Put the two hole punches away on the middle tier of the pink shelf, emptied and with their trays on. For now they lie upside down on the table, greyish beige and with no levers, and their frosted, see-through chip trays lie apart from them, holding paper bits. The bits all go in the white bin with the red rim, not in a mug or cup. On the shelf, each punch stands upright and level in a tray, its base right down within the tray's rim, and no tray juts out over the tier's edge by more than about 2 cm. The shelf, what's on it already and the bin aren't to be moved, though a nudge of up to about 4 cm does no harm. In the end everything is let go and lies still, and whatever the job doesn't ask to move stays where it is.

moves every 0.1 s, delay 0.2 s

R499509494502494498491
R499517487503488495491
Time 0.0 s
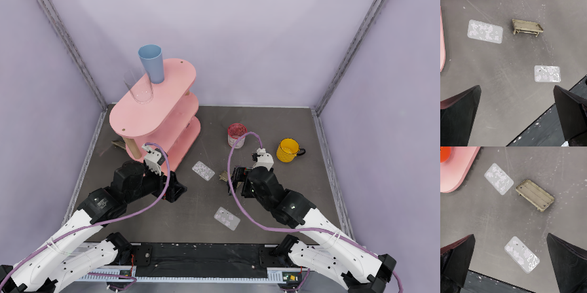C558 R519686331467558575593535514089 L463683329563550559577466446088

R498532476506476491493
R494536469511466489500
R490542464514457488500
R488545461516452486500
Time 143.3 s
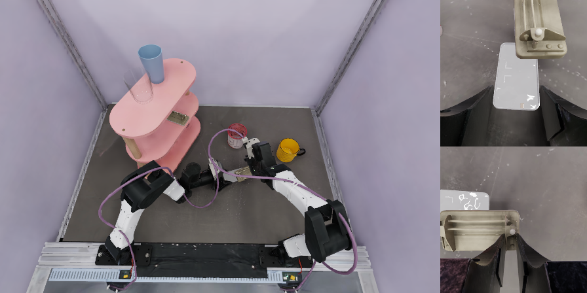C558 R539721363488577563592484537013 L513734358593518533533500406054

R496525518510497504490
R498533505505497502490
R501537497499497501490
R502533490497498500490
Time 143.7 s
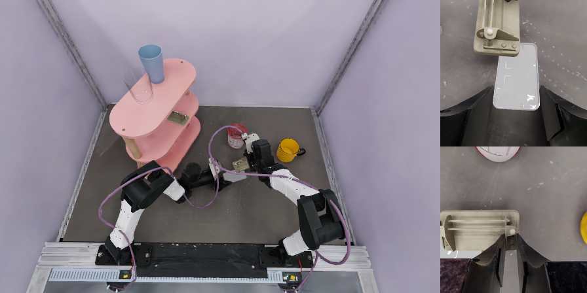C558 R538723372486567573592482535013 L513734358593518533533500406054

R502529486496498500490
R503527481495498499490
R503526478494498499490
R503523476495498499490
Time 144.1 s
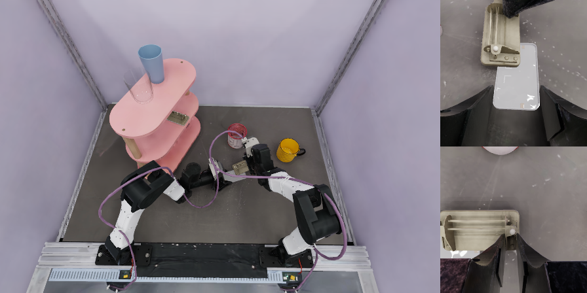C558 R538729372485567573592482535013 L513734358593518533533500406054

R502521473495497499490
R503522469493498498490
R503523468492498498490
R501523469491498497490
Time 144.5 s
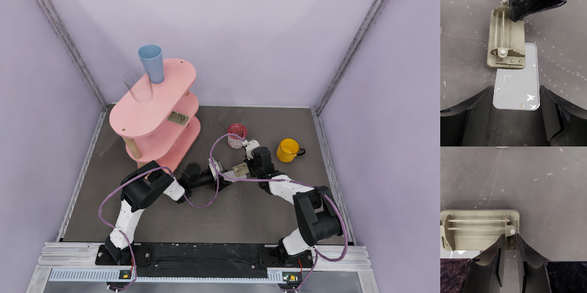C558 R539730370485566574592482535013 L513734358593518533533500406054

R501523468490498497490
R501524469488499496490
R502525469486500496490
R502525471484501495490
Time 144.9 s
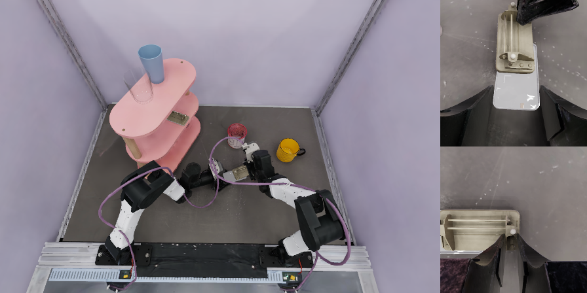C558 R538730366483567573591483537013 L513734358593518533533500406054

R501526471482501494490
R497526472480501494490
R495526474480501495490 L498500502
R490526476482501497490 L497500504
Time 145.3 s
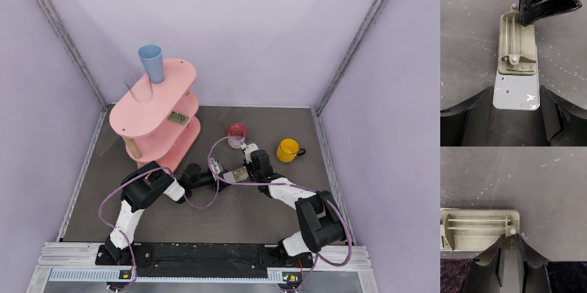C558 R538730365487569571592481535013 L514734357593518532532500405054

R488525478485501499490 L497500504
R485523479487501500490 L498500503
R483521481489501501490 L498500503
R482520482489501501490 L498501503
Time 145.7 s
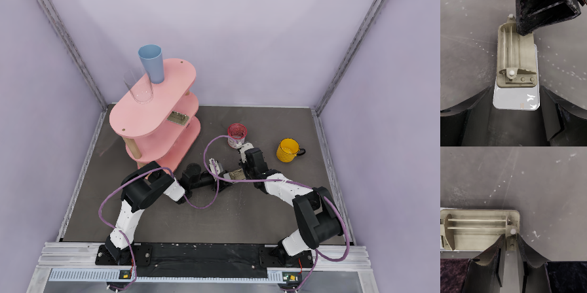C558 R534731363487575565592484537013 L514734356593518531532500405054

R482519483490501501490 L498500504
R484519484490501501490 L498500504
R484518484491501501490 L498500504
R482519484491500503490 L498500503
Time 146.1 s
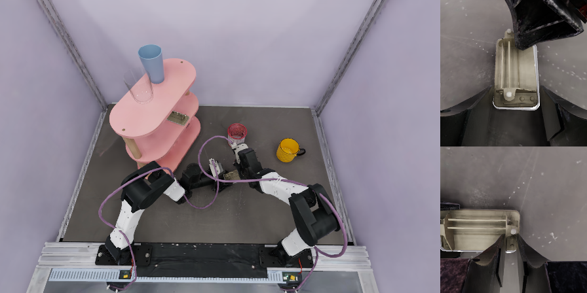C558 R528732362486577563592487537013 L514734356593518531532500405054

R480520484491499504490 L498500503
R484523484490498508490
R486525484489498511490
R487526483488497512490
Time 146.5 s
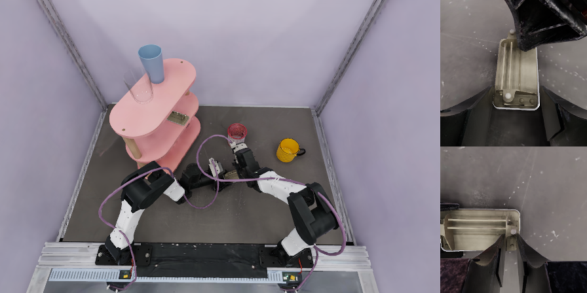C558 R528732362489577563593486533013 L513734357593518533533500406054

R489525485489497512490
R491524486490498510490
R493522487490498509490
R496521488491499509490
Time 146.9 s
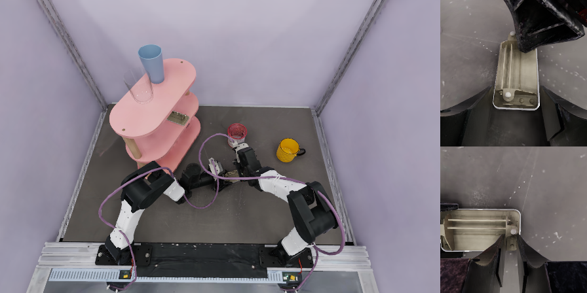C558 R528733362486578560594491533013 L513734357593518533534500406054

R495520488492499507490
R495519487493499506490
R494518487493498505490
R495518487493499504490
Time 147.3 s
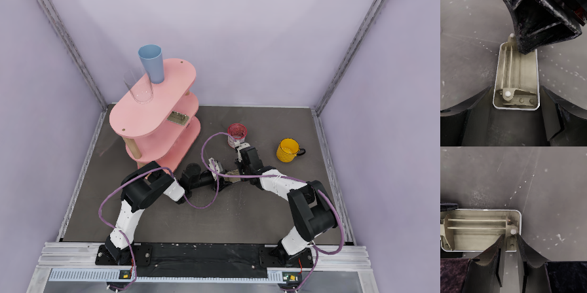C558 R528734362483579559594496533013 L513734357593518533534500406054

R494518487493498504490
R494518487494498504490
R495518487494499504490
R495518487494499504490
